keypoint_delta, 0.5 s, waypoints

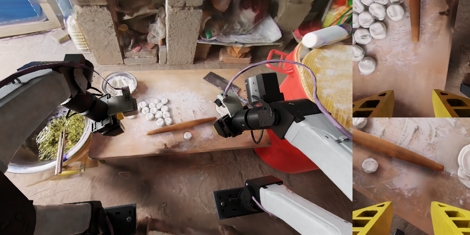R 187 476 260, -29 88 37, 80 1 60, 38. L -146 470 246, 41 91 10, 27 -1 -96, 38. Camera 587, 6 86 50, 100 -6 0

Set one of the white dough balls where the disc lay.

R499494500495499499501498506 L500500500501500496499500504
